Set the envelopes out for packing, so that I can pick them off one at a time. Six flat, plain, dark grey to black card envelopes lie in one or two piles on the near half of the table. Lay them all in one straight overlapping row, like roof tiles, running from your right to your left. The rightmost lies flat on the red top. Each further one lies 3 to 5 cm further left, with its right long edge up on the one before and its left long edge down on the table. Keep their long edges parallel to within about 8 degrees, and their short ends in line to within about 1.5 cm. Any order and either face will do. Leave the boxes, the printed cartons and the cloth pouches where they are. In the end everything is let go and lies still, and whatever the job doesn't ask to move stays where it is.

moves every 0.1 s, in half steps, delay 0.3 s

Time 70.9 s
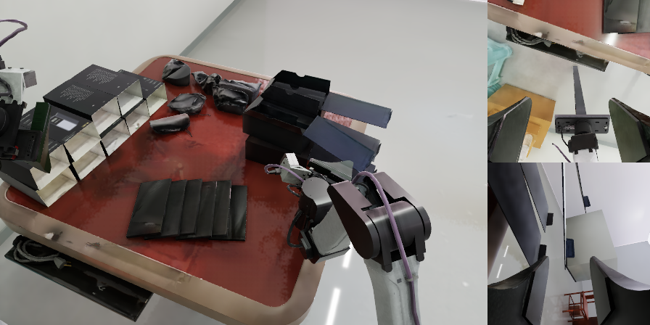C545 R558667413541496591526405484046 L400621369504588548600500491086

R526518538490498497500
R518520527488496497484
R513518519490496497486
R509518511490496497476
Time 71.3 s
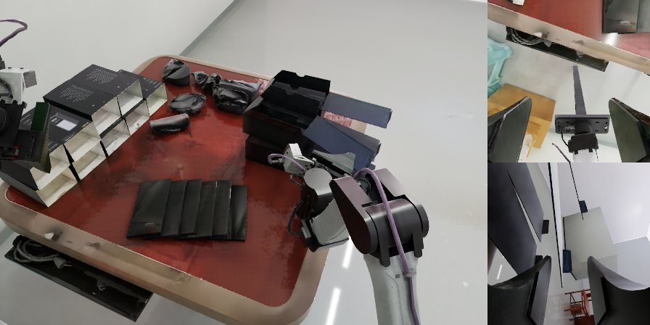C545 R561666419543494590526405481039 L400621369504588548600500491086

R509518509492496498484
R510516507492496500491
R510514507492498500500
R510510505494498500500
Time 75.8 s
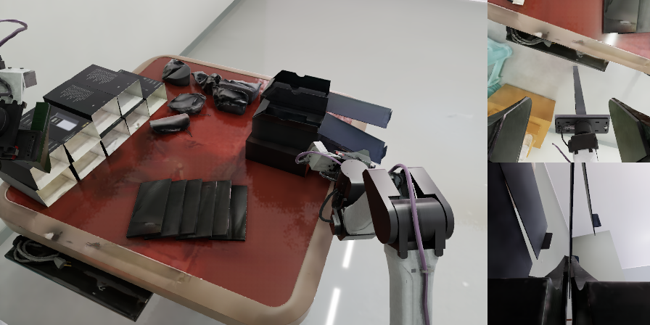C545 R574669428526499597529405491001 L400621369504588548600500491086

R498496498
hold
hold
R498498498502500500514
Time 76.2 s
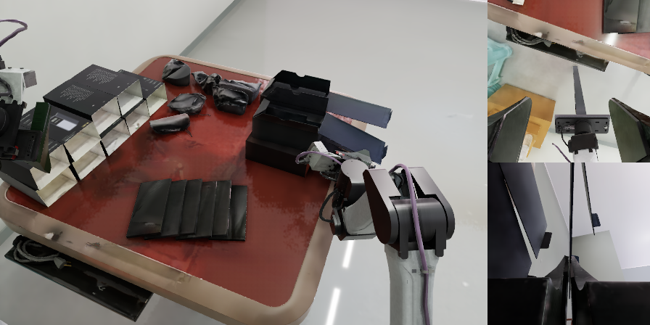C545 R574669428526499596529405491001 L400621369504588548600500491086

R500498500502500500508
R498496500502500500517
R498494502504500500510
R500494502504500500508
R500494502
R500496502
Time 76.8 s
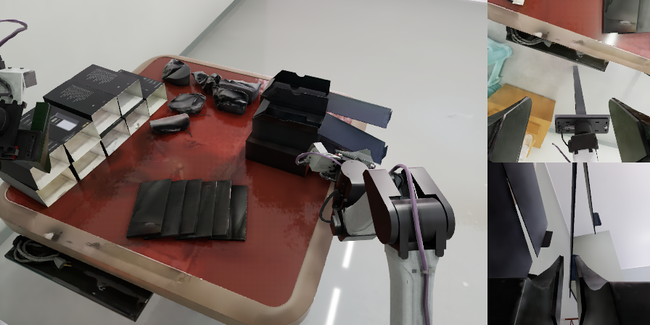C545 R574669427526500596528404492016 L400621369504588548600500491086

hold
R498500500
hold
R497502490
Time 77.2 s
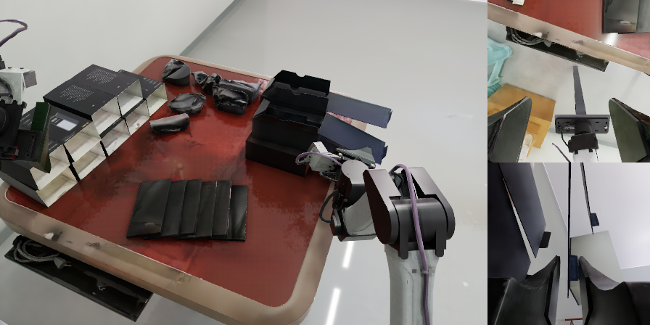C545 R574669427526498596528404491020 L400621369504588548600500491086

R493504480500498498500
R490506461498498498506
R487500449500498500506
R486484439498502508506
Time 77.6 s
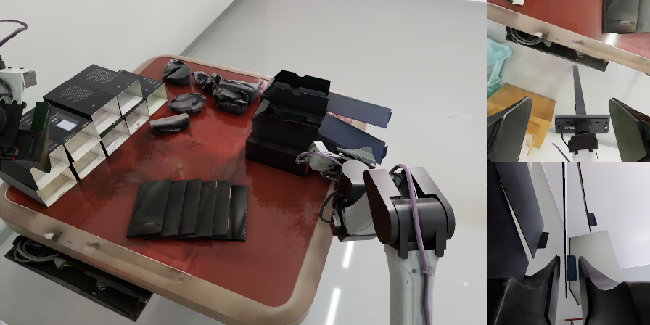C545 R574668427526497596528405490020 L400621369504588548600500491086

R480472433497506516500
R479468425492510530500
R483482419483514541500
R491498411473518548505
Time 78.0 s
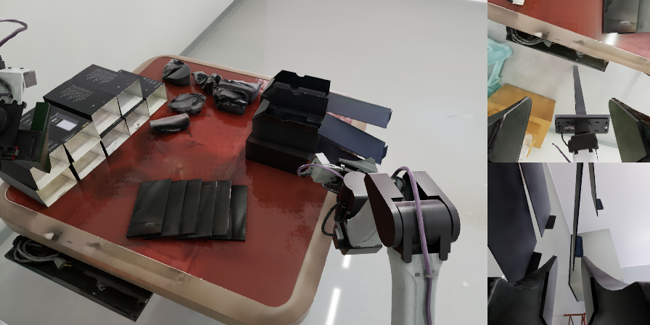C545 R575670418528501596528404493027 L400621369504588548600500491086

R496512406463520554505
R500520400456522557506
R503526394450522559500
R507530390444522561506
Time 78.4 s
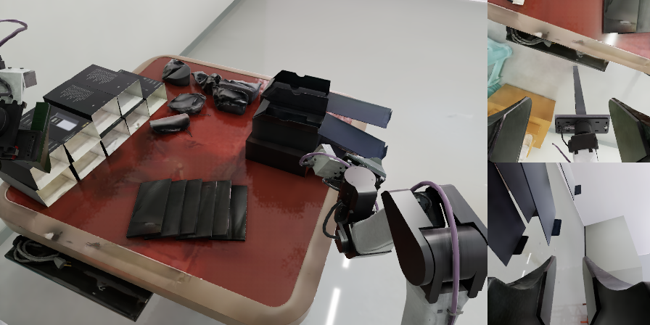C545 R572658406533506594544411490031 L400621369504588548600500491086

R507524390442522561500
R508504394444524563506
R511494390444524563500
R511490386444522565505
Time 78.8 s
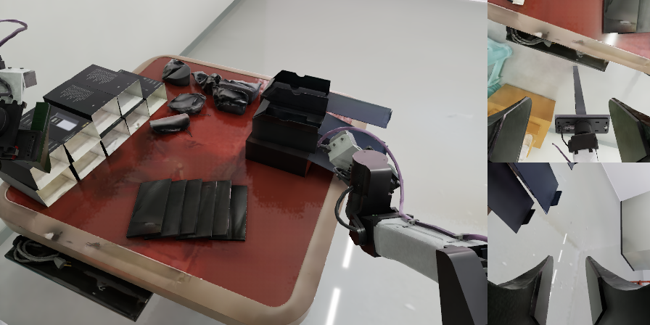C545 R573651393536527589566425495037 L400621369504588548600500491086

R505488384442518565500
R499484384444516565505
R491478385446516565500
R485478389448514563500
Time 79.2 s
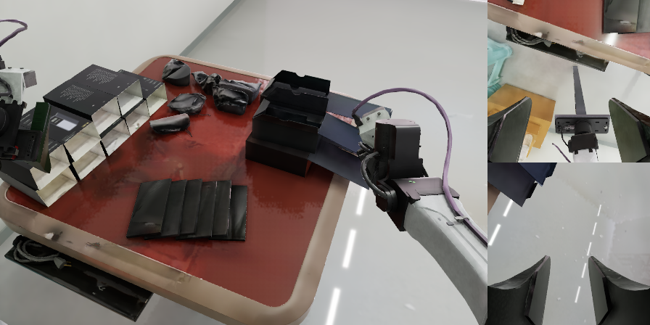C545 R577640382537549579584445495043 L400621369504588548600500491086

R478480394448512561500
R476492402448510557500
R472496408451508555500
R469498416455506549505
